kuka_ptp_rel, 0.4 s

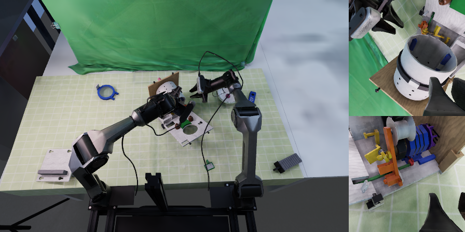R joints 1 141 -114 50 64 -115, 498 -105 57, 7 75 -65, 98 7 19, 28. L joints -55 100 -95 28 62 64, 332 0 222, 57 -10 -82, -66 53 -53, 19. Camera -136 -10 934, 49 0 -87, 1 -100 0

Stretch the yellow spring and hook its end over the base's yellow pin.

R: GRIP(27.2)
L: PTP_REL {A1 -2.79, A2 6.48, A3 -1.29, A4 2.30, A5 -0.45, A6 4.94}
L: GRIP(18.4)
